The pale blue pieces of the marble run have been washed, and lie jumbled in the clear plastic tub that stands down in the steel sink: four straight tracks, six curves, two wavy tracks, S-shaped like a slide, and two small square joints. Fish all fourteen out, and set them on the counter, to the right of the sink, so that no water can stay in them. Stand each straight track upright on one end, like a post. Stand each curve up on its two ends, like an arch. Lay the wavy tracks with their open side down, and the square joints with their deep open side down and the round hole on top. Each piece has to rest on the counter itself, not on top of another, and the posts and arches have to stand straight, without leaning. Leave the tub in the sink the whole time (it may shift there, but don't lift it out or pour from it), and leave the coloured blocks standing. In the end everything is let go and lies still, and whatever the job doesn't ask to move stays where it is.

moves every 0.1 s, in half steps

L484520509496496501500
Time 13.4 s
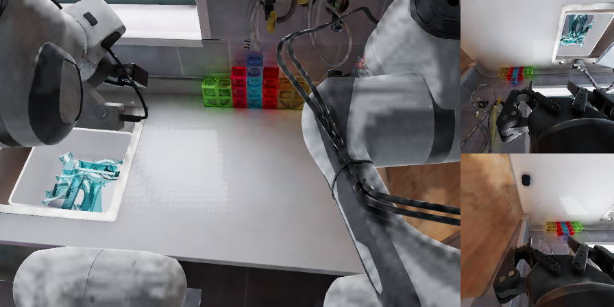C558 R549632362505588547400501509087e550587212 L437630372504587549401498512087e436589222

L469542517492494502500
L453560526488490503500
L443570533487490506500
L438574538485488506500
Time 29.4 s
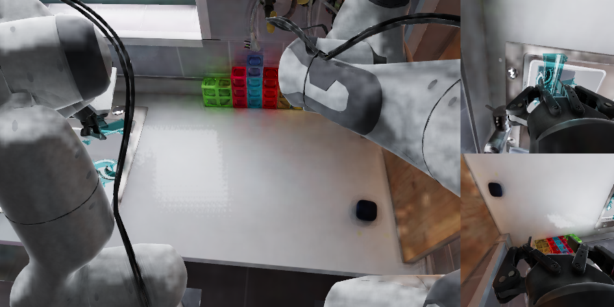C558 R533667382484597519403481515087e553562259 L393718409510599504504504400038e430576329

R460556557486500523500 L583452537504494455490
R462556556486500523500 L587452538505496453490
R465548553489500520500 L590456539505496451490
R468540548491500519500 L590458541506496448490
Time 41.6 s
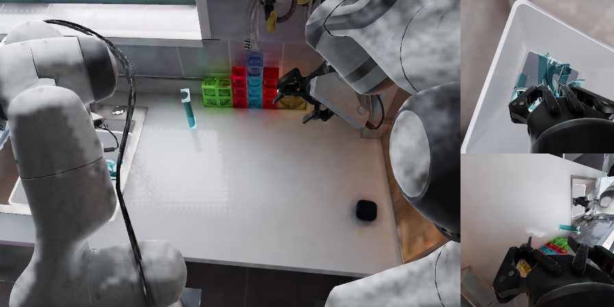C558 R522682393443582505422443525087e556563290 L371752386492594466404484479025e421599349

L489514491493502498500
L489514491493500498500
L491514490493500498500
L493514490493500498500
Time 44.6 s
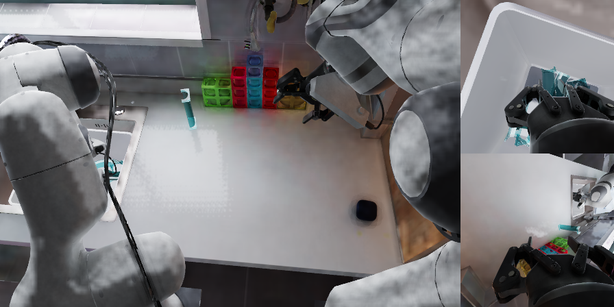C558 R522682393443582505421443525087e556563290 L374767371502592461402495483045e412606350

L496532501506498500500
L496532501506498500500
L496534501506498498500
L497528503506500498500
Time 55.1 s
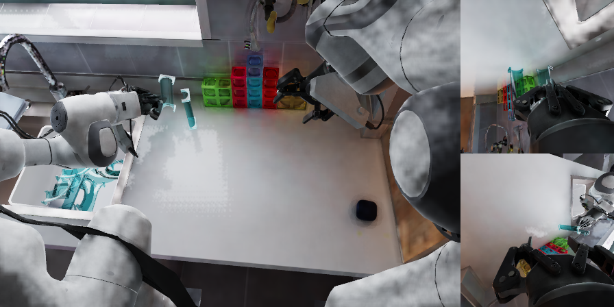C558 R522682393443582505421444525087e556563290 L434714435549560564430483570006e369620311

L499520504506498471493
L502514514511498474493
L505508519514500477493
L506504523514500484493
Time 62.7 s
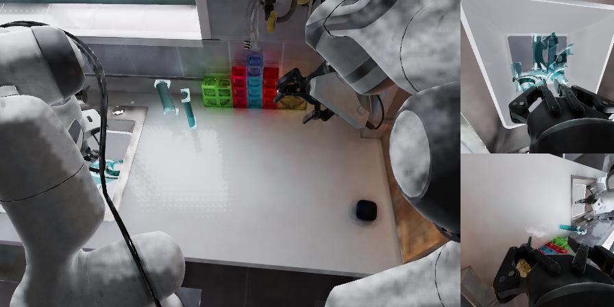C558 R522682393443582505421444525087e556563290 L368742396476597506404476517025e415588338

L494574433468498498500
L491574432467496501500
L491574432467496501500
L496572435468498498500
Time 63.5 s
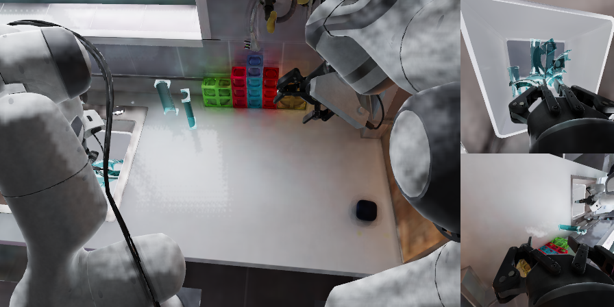C558 R522682393443582505421444525087e556563290 L365744394474597498404474514025e417590340

L506566440476502496500
L504560449480502495500
L504548463486504496500
L502530479491504496500
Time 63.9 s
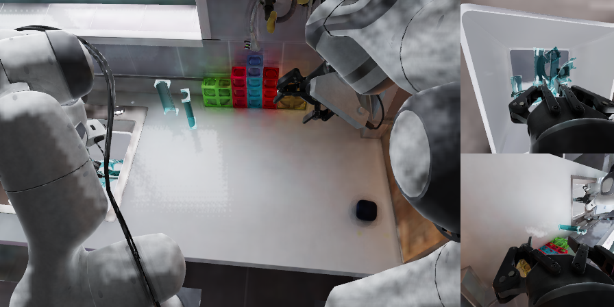C558 R522682393443582505421444525087e556563290 L366751388475596490404477516025e416593343

L502512491
hold
L501492502
L502490501
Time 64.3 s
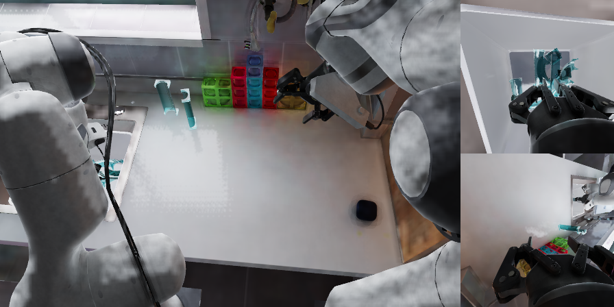C558 R522682393443582505421444525087e556563290 L365753387475596488404478518025e415595344

L504492499
L506492498
L503492497
L503492497
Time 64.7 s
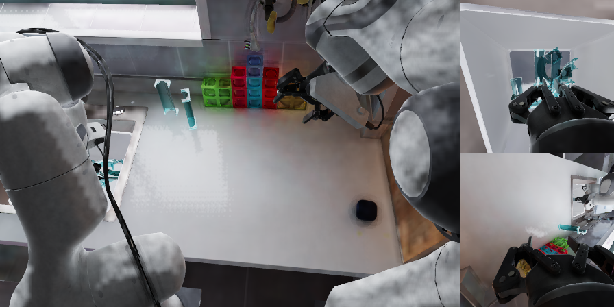C558 R522682393443582505421444525087e556563290 L365753387476596489404478518025e415595343

L503492497
L503494495
L505496495
L505498495
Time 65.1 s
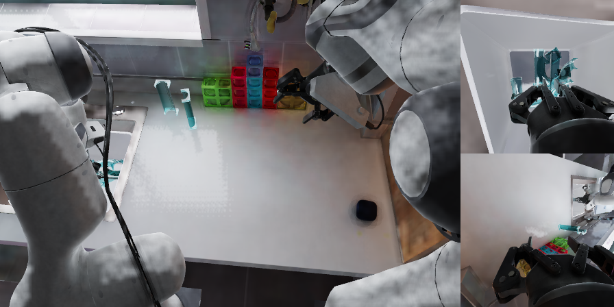C558 R522682393443582505421444525087e556563290 L365752387476596489404478518025e415594343

L503500495
hold
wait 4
L486514518
L475528536
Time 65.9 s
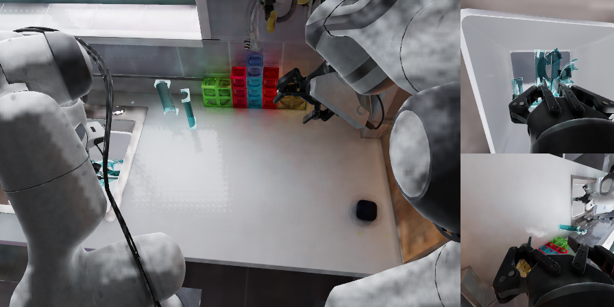C558 R522682393443582505421444525087e556563290 L366752387476596489404478518025e415594343

L465538545
L460548549
L465560537
L472566525
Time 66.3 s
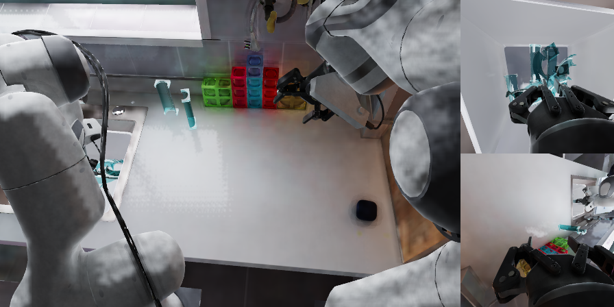C558 R522682393443582505421444525087e556563290 L362754392476597489404478517025e412598344

L478564517
L483560513
L485552513
L485548514
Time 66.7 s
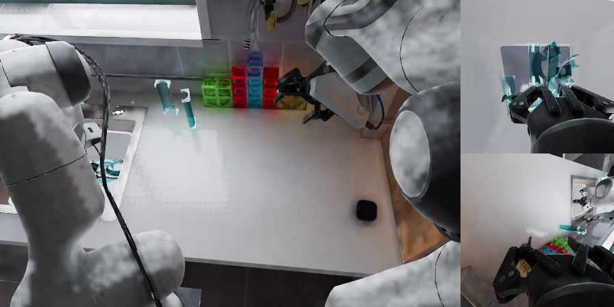C558 R522682393443582505421444525087e556563290 L360759391476596488404479518025e410602347

L485544514
L487544514
L487544514
L487544514
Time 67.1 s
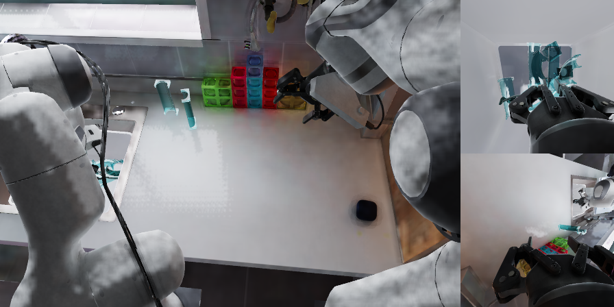C558 R522682393443582505421444525087e556563290 L359762391476596487404479518025e410604348

L490538515
L490534515
L492530517
L492526517
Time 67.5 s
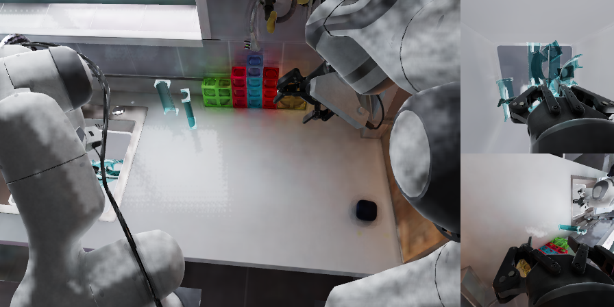C558 R522682393443582505421444525087e556563290 L359763391476596487404479518025e409606348

L492526517
L492526515
L493524512504502501474
L494518508502502501474
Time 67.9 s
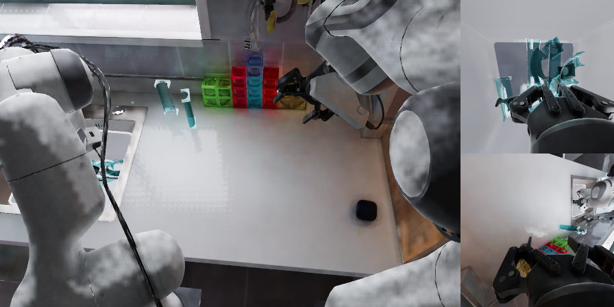C558 R522682393443582505421444525087e556563290 L359766392476596489404479518017e409608349

L495510504501502502477
L496502501501500502487
L498496501500500500495
L499494498500500500495
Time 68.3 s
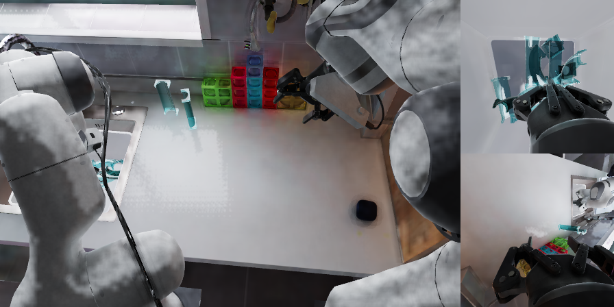C558 R522682393443582505421444525087e556563290 L358767393476596489404478518004e408609350

L499494498498500501495
L501496498
L501496498
L501496498
L501496498
L501496498
L501496498
L501496498
L501496498
L501496498
L501496496
L499496498
L499496498
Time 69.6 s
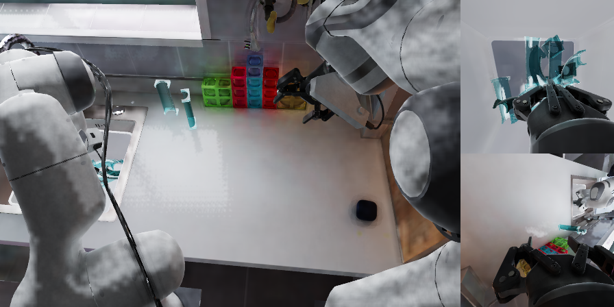C558 R522682393443582505421444525087e556563290 L358767393476596488404478518004e409609350

L499496498
L500496500
hold
hold
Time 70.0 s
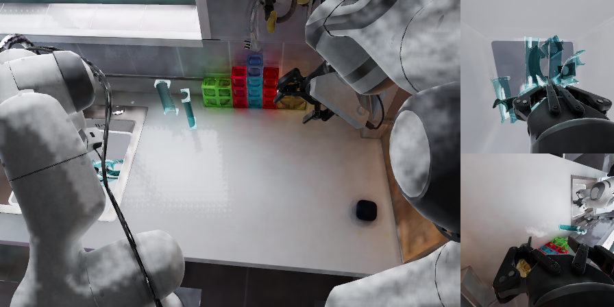C558 R522682393443582505421444525087e556563290 L358767393476596488404478518004e409609350

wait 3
L506480498
L510458497
L522418496502502499495
L533384493502504499495
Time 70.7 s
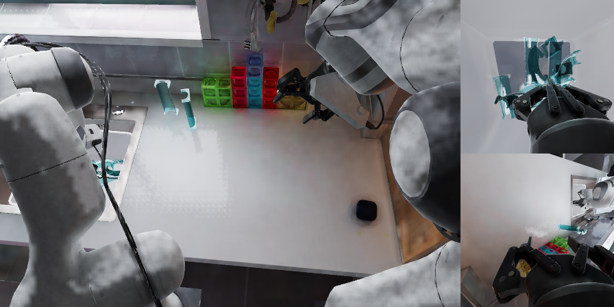C558 R522682393443582505421444525087e556563290 L358761394475596489404478518004e410604348

L549356488506512498495
L562340483508518498495
L573334478510522497495
L578334474510524497495
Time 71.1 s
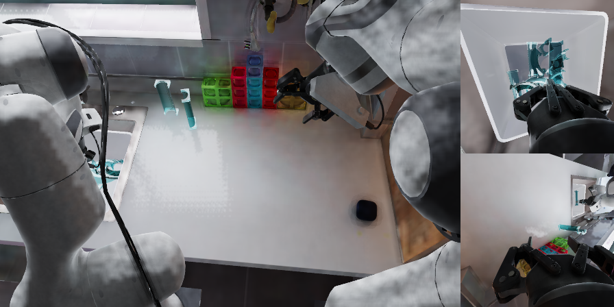C558 R522682393443582505421444525087e556563290 L365740395475597495406477524004e416588337

L582338475512528497495
L585340476511530495495
L595350484515532487495
L603358490520534482495
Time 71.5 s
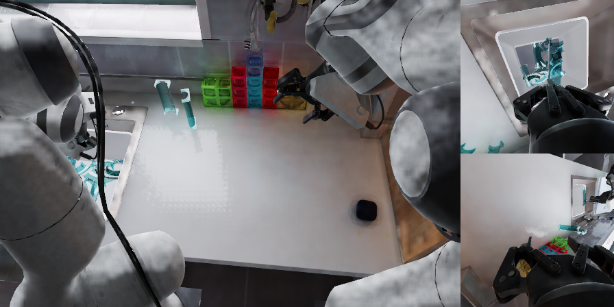C558 R522682393443582505421444525087e556563290 L378719395478598504409478536004e424573321

L603380498522534475495
L598400500522534473495
L589424506523532473495
L582442512523530473495
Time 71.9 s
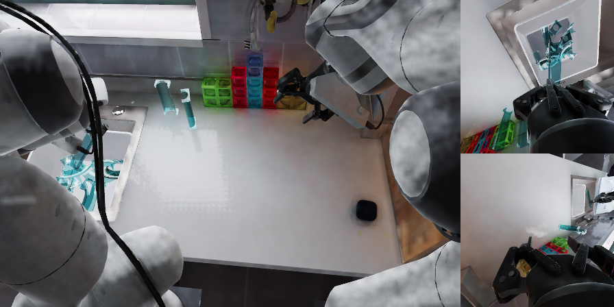C558 R522682393443582505421444525087e556563290 L394705397496598517413488548004e431565306

L580456519525530470495
L578462526526530468495
L578468532528528467495
L577472539530528467495
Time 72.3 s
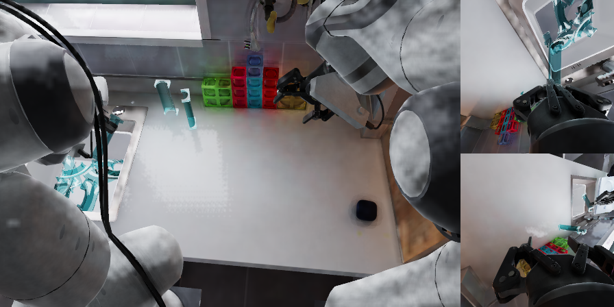C558 R522682393443582505421444525087e556563290 L408700399517594529420497559004e436564302

L579476544532526466495
L577478551533526464495
L573478552533524464495
L566482552534524466495
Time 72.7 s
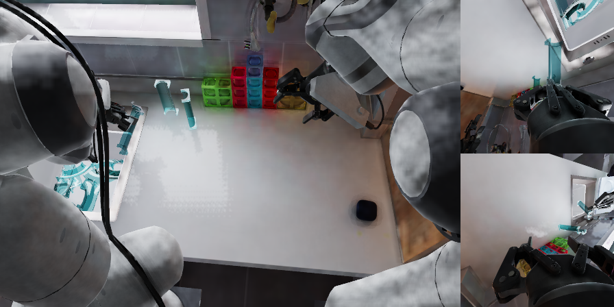C558 R522682393443582505421444525087e556563290 L423697403540583539429502570004e436564302

L556486551534522466495
L549492551533522464495
L538496547533520462495
L531498545533520462495
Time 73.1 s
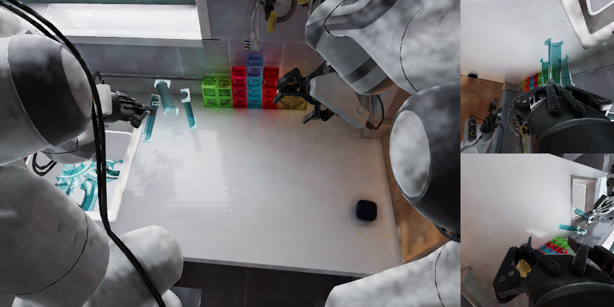C558 R522682393443582505421444525087e556563290 L436693407561566544440502580004e433565305

L518498541531520462495
L509498539528520461495
L490498532526520459495
L478500527524522460495
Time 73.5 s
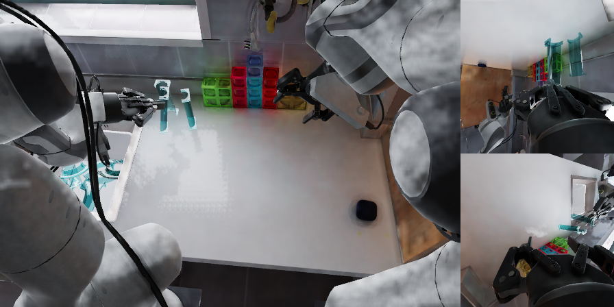C558 R522682393443582505421444525087e556563290 L442689410578544544451501587004e426568312

L469514523521518465495
L467528517517518470495
L471540514509512481495
L473544514503508489495
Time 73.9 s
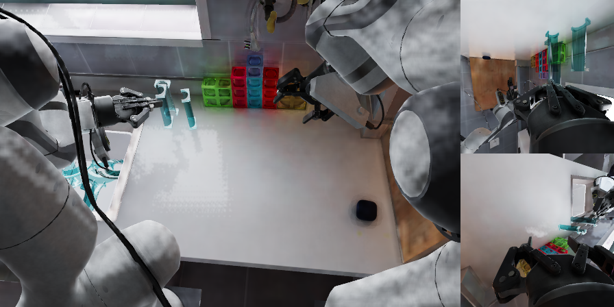C558 R522682393443582505421444525087e556563290 L441689411587528541458500591004e418574320

L477540513
L478536510
L477534508
L479536506
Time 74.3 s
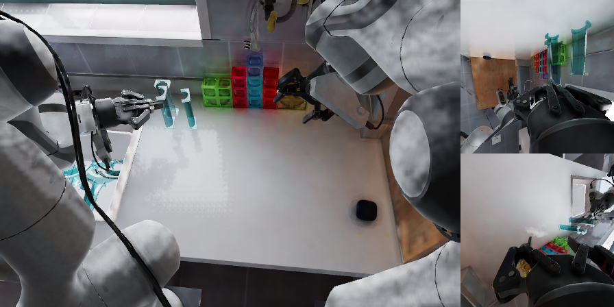C558 R522682393443582505421444525087e556563290 L440691412588526540459500591004e415577323

L479540506
L478536504
L478534504
L477530506
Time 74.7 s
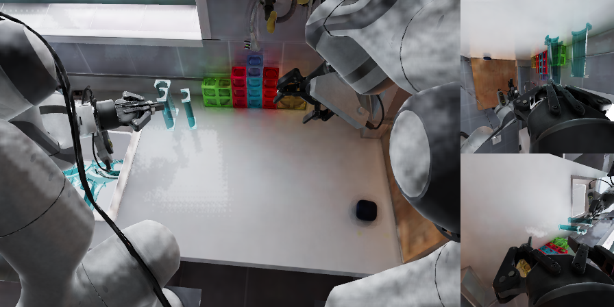C558 R522682393443582505421444525087e556563290 L441693412588525539459500591004e414578324

L477526506
L477524506
L478524504
L480524503
